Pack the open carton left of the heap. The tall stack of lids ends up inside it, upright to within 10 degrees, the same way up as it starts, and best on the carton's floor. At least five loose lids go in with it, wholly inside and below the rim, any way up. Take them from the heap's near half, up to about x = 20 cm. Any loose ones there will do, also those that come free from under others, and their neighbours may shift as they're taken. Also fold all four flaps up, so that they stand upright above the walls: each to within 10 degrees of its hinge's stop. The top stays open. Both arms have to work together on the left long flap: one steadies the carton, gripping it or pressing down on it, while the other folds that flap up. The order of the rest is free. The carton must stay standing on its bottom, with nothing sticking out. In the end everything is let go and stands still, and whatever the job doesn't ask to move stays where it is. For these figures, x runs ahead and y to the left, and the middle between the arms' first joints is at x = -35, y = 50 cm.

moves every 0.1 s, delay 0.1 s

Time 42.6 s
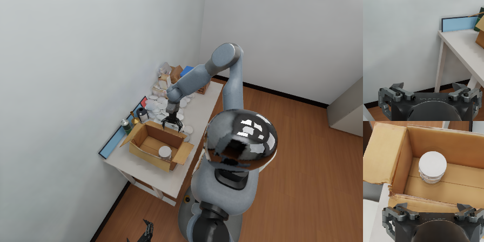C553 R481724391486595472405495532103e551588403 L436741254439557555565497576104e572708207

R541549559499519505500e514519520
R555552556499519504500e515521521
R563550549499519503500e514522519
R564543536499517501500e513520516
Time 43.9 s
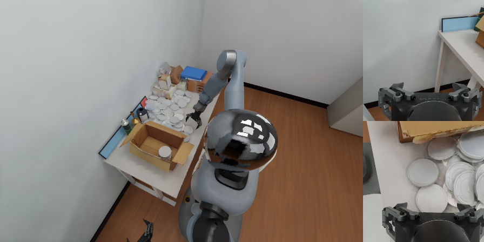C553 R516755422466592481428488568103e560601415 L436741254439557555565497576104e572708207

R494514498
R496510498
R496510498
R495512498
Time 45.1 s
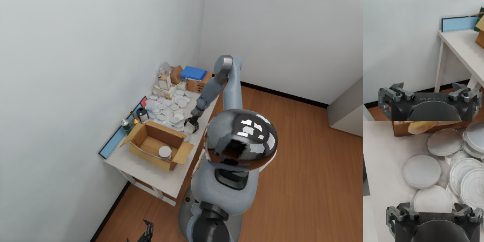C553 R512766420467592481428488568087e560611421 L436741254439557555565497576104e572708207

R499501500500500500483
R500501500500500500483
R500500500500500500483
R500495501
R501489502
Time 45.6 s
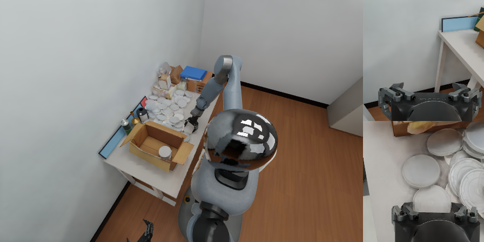C553 R512766421467592482428488568080e560611421 L436741254439557555565497576104e572708207

R500484502
R500484501
R500485501
R500486501
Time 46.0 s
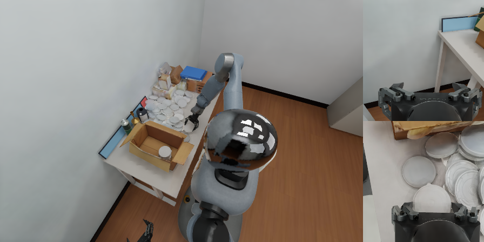C553 R513761422467592482428488568080e560607418 L436741254439557555565497576104e572708207

R500492500
R500497499
hold
hold
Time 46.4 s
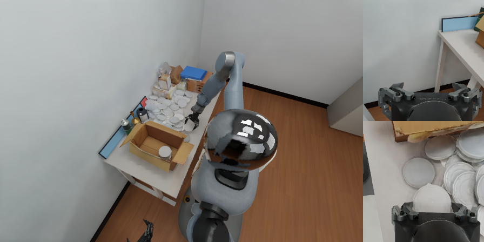C553 R513758422467592482428488568080e559604417 L436741254439557555565497576104e572708207

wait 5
R491492499500498500490e496494496
R471473494501494500490e487481487
R444447483501488500490e477465473
R431429466501483499490e471455459
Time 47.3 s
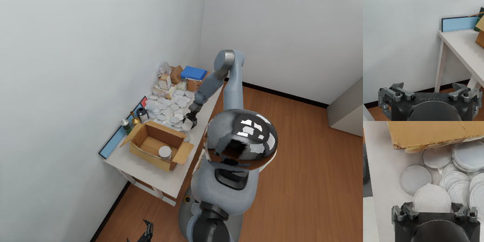C553 R506751420469593479424489564080e556598412 L436741254439557555565497576104e572708207

R434423449502479497490e469452448
R449428435502478495490e472455441
R466441431501479493490e476463442
R483458440501483493490e482474451
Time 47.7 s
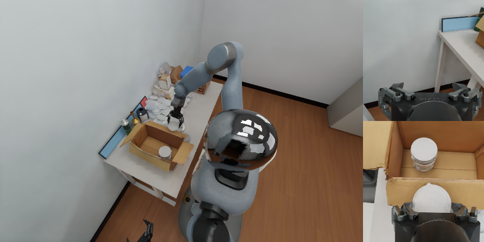C553 R483721398482595473408494540080e544581392 L436741254439557555565497576104e572708207

R493476462501489495490e490485468
R499491484501495498490e497494487
R499498497
hold
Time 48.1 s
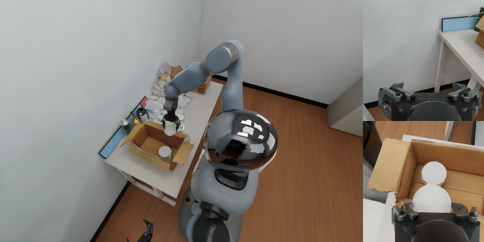C553 R480712385491596472404499527080e540575380 L436741254439557555565497576104e572708207

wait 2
R495507493e493503503
R485525476498500500490e478512510
R479546454496500499490e460522517
R480555441496499498490e453530519
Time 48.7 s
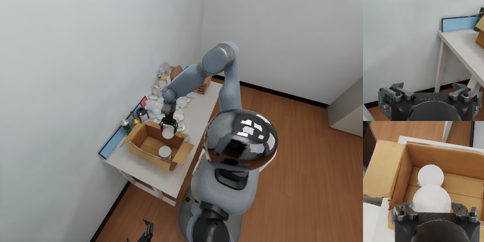C553 R474718379490595472404498528080e535577382 L436741254439557555565497576104e572708207

R487550441496499498490e458531517
R495533457496499498490e472523511
R501514481e488511505
R500503496
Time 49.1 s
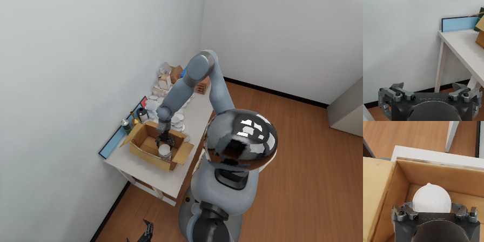C553 R470735360492594467404501527080e521587388 L436741254439557555565497576104e572708207

hold
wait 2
R499504500
R499506500
R500506501
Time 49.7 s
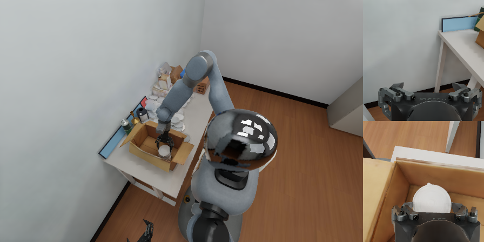C553 R469736359492594467404502527080e520588389 L436741254439557555565497576104e572708207

R500505501e503507512
R500505500e504508513
R500504499
R500503500500500501524
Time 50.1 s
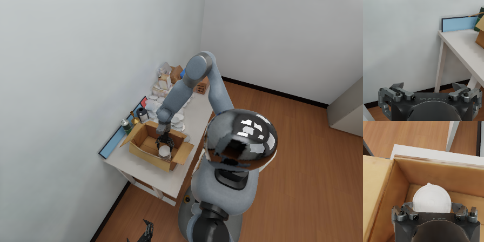C553 R469738360492594467404502527080e520590392 L436741254439557555565497576104e572708207

R500502501500500501524
R502501500500500500519
R502501500500500499506
R502495500
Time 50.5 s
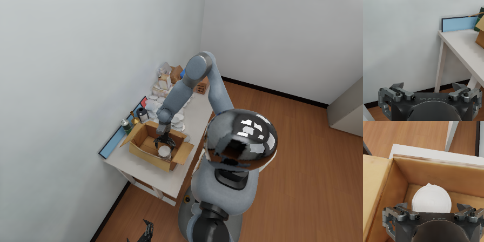C553 R469738360491594467404501527102e520591392 L436741254439557555565497576104e572708207

R501489500
R499488501e512495502
R500493500e508498504
R500497499
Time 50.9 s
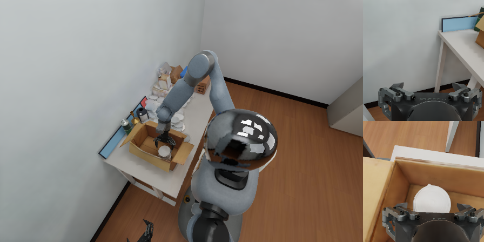C553 R469735360492594467404501527103e522589392 L436741254439557555565497576104e572708207

hold
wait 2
R498492518501500501500e508495500
R498473559503501501500e524486499
R502456594505502502500e537480498
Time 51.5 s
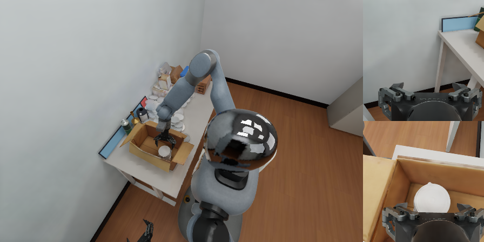C553 R470732365493594467403502526103e525588393 L436741254439557555565497576104e572708207

R503459583505502502500e532484497
R501480541503502501500e515493499
R499495510
hold
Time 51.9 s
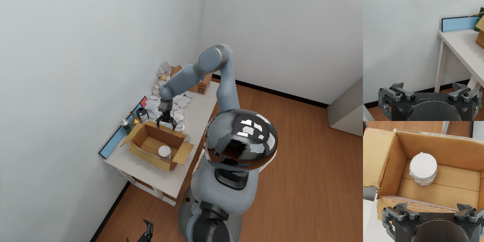C553 R471720389491596472404499528103e535583392 L436741254439557555565497576104e572708207

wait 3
R499503507500502500500e500503504
R495508524498508500500e500513517
R493517548495515500500e500526531
R498527571494521500500e503537541
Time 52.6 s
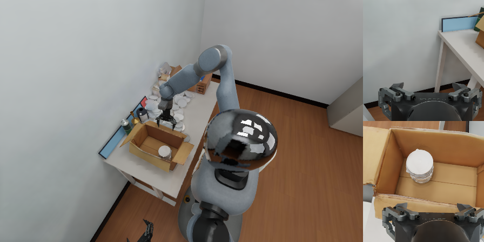C553 R470722395489595470406500535103e536587397 L436741254439557555565497576104e572708207

R510536585494525498500e507544544
R524541590495526497500e511546542
R535542586498524496500e513543535
R538535569499519496500e513535525
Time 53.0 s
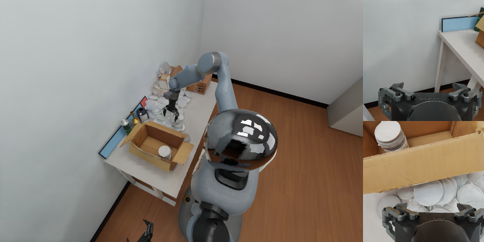C553 R477737428481593468424507564103e539603413 L436741254439557555565497576104e572708207

R527522543499512497500e509522515
R510508519500505499500e503509506
R500501505
hold
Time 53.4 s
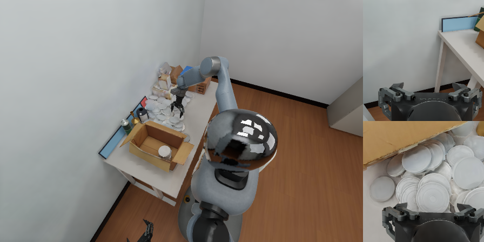C553 R486745442479593469434510575103e542612419 L436741254439557555565497576104e572708207

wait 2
R498505499
R496511497501500501500
R496514495501500501500
R498510494
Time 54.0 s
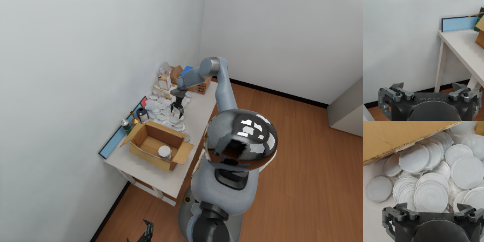C553 R485746443478593471435508575103e542612419 L436741254439557555565497576104e572708207

R498510495
R496511495
R496512495
R497510496
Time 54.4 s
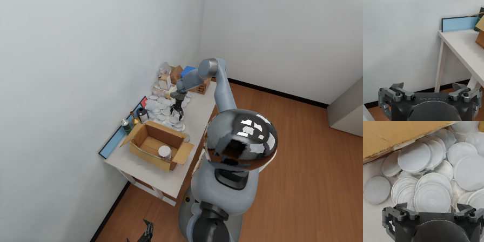C553 R484752440478593471435508575103e540615420 L436741254439557555565497576104e572708207

R497508497
R497508497
R496507497
R497506497
